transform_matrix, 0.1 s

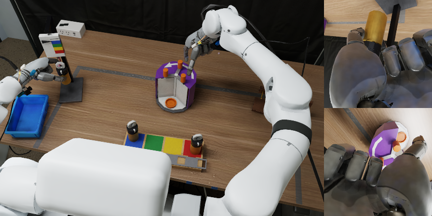R 651 -77 238, -32 1 -95, -94 -16 31, 94, tips -35 -103 244, -33 -217 244, -3 -139 141, 17 -141 135, 35 -148 125. L 605 453 139, 28 -52 -81, 89 45 2, 38, tips -62 142 224, -62 192 226, -30 149 127, -9 151 124, 10 157 116. Camera -168 -104 1093, 58 10 -81, 17 -98 0
right matrix: 0.152 -0.937 -0.316 0.651 -0.987 -0.162 0.008 -0.077 -0.059 0.310 -0.949 0.238; gripper: 0.094; thumb: -0.035 -0.103 0.244; index: -0.033 -0.217 0.244; middle: -0.003 -0.139 0.141; ring: 0.017 -0.141 0.135; little: 0.035 -0.148 0.125
left matrix: -0.353 0.893 0.277 0.605 0.729 0.449 -0.517 0.453 -0.586 0.019 -0.810 0.139; gripper: 0.038; thumb: -0.062 0.142 0.224; index: -0.062 0.192 0.226; middle: -0.030 0.149 0.127; ring: -0.009 0.151 0.124; little: 0.010 0.157 0.116

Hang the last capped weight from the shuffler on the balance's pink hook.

right matrix: 0.151 -0.937 -0.316 0.652 -0.987 -0.162 0.008 -0.077 -0.059 0.310 -0.949 0.238; gripper: 0.095
left matrix: -0.358 0.893 0.272 0.605 0.726 0.450 -0.520 0.452 -0.586 0.011 -0.810 0.127; gripper: 0.000
